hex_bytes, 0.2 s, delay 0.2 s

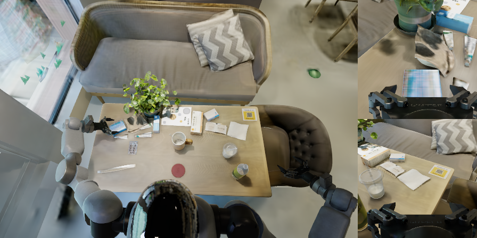R 560 1080 272, -36 58 73, 89 -2 46, 102. L -453 1254 566, 62 71 33, 47 0 -88, 102. Camera 1296, -2 90 44, 100 2 0

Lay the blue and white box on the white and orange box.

8008008008008008000007D47F78457F480280A0CC
